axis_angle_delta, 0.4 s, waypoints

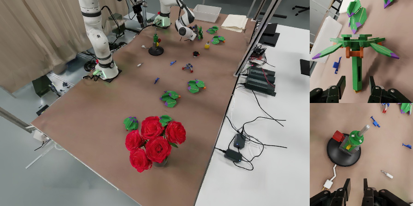R 54 -43 239, 45 -25 -86, 34 -84 42, 28. L 426 372 53, 5 87 -48, 47 -45 -76, 46. Camera 859 -1159 866, -32 51 -80, 86 50 -3

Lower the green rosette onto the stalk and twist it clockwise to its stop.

right position: 0.0 0.0 0.0; gripper: 2.8
left position: 1.4 0.1 1.1; rotation: 0.72 -0.41 -0.56 3.9; gripper: 4.6
